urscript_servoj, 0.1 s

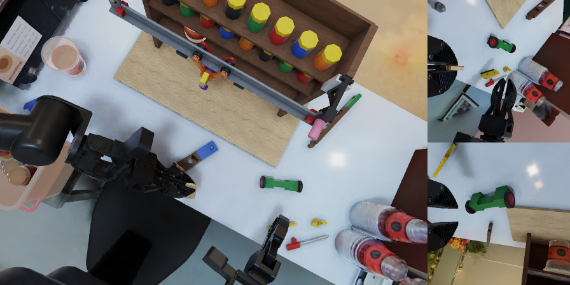R joints 11 -79 64 -158 24 87 -25, 288 -329 119, 86 -16 -49, 51 9 85, 18. L joints -30 54 -63 -132 75 31 0, 256 -73 147, 9 -90 -43, -81 -32 49, 6. Camera 303 -47 840, 12 -4 -99, 47 -88 9
servoj([0.1873, -1.3776, 1.1109, -2.7571, 0.4250, 1.5191, -0.4447]) # right
rq_move(210) # right
servoj([-0.5254, 0.9491, -1.1005, -2.3018, 1.3084, 0.5344, 0.0035]) # left
rq_move(240) # left

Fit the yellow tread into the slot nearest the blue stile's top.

servoj([-0.0773, -1.4530, 1.3742, -2.7727, 0.6795, 1.4850, -0.0733]) # right
rq_move(209) # right
servoj([-0.4969, 1.0710, -1.1248, -2.3394, 1.1186, 0.4572, -0.1534]) # left
rq_move(255) # left
